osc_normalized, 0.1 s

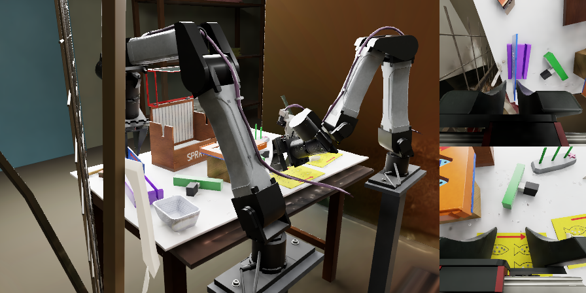R 284 -111 18, 90 -7 -43, -7 -100 0, 69. L 437 319 134, 31 -9 -95, -28 -96 0, 23. Camera -345 777 427, 68 -67 -31, -71 -71 -1

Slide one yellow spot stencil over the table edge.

[-0.034, 0.005, -0.001, 0.007, -0.004, 0.005, -0.61, 0.001, 0.002, 0.012, 0.000, 0.000, 0.000, 0.46]
